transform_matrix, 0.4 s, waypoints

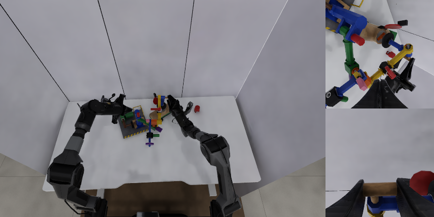R 543 -52 207, 89 46 6, 3 8 -100, 34. L 406 153 302, 45 -56 -70, 66 -32 68, 0. Camera -105 -28 1071, 56 1 -83, 2 -100 -1
right matrix: 0.463 0.032 0.886 0.543 -0.885 0.080 0.459 -0.052 -0.056 -0.996 0.065 0.207; gripper: 0.034
left matrix: 0.607 0.657 0.448 0.406 0.763 -0.323 -0.560 0.153 -0.224 0.681 -0.697 0.302; gripper: 0.000

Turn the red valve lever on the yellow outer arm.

right matrix: 0.464 0.035 0.885 0.543 -0.884 0.073 0.461 -0.051 -0.049 -0.997 0.065 0.195; gripper: 0.032
left matrix: 0.605 0.657 0.449 0.406 0.764 -0.321 -0.559 0.153 -0.223 0.682 -0.697 0.302
